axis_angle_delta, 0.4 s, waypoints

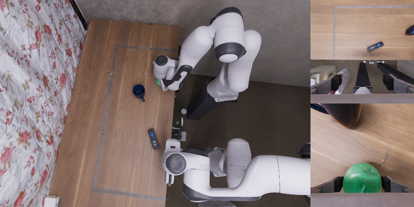R 411 -262 62, 0 0 -100, 39 -92 0, 70. L 330 256 311, 1 0 -100, 0 -100 0, 78. Camera 402 221 1252, 2 -25 -97, -100 -9 0

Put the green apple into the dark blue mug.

right position: -0.1 0.0 0.2; gripper: 6.1
